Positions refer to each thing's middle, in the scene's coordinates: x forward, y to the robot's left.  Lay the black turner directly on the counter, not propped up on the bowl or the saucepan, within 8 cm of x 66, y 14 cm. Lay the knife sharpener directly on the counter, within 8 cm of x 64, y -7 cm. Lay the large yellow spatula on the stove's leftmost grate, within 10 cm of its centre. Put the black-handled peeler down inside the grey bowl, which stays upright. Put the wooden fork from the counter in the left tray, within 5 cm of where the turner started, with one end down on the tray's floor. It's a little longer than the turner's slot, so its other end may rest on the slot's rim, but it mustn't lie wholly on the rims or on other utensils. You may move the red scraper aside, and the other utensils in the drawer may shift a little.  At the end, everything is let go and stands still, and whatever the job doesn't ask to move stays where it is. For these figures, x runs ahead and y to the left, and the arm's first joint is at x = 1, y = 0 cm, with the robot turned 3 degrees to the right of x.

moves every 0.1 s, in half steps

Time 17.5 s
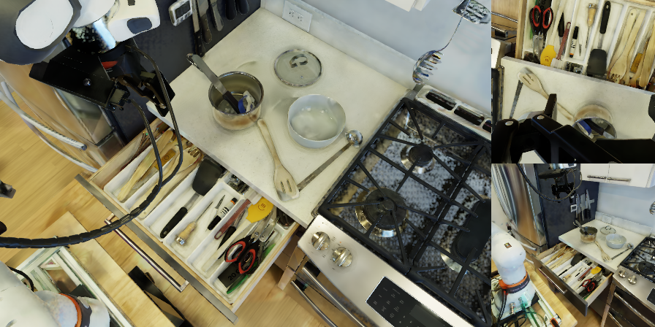C562 R453639349514599500412513546087e383577245

R498530500
R496560499502502500500
R494586501
R493572503
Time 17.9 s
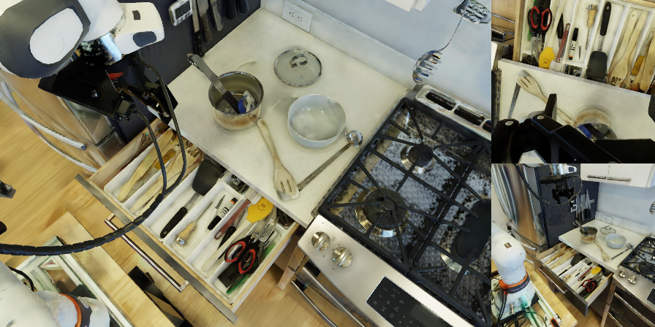C562 R453646348514599500412512546087e383577245

R489576502504504501500
R489578504506506501500
R489588506508506502500
R489570506506506501500
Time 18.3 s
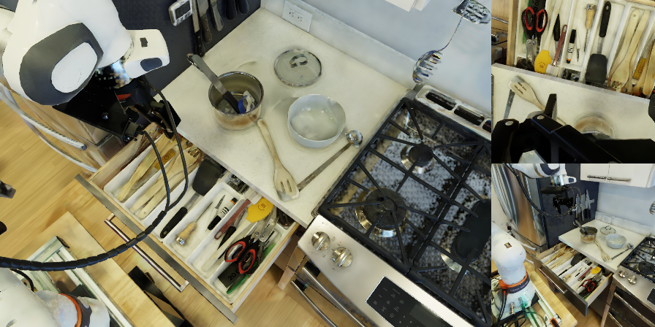C562 R452658348514599500412512547087e383577245

R487574506506506501500
R486576507506506501500
R486588507506506501500
R489570506506504501500
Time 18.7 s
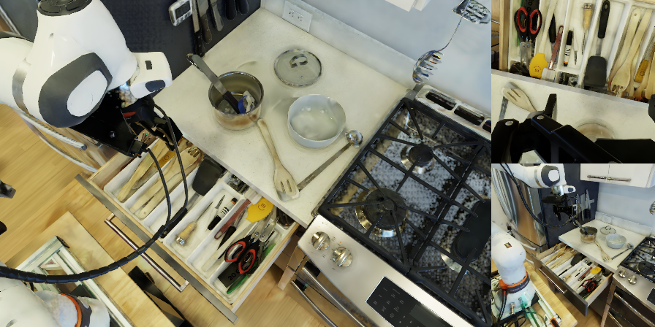C562 R451670348513599501413511548087e384577246

R489574506506506503489
R488578508507506504489
R486588507507506504491
R489570506506506501500
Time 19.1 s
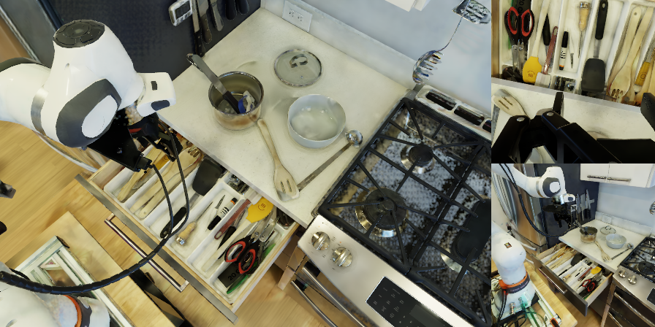C562 R450681348512599503413509549076e386576249

R489574506504506501490
R488578508506506501490
R488588508506506501492
R491572506504506503500
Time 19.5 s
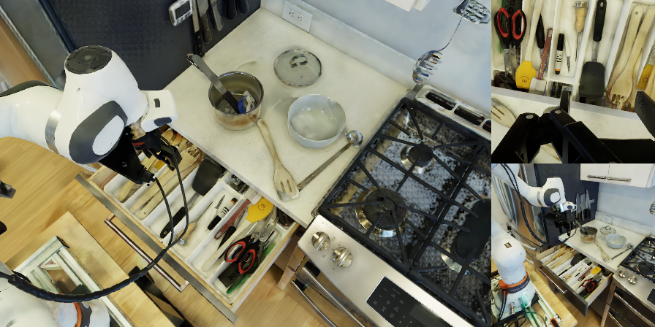C562 R449693348512599504414508551066e389575253

R491576506504506503491
R492578509506506503491
R493590507506506501491
R495572505504506501500
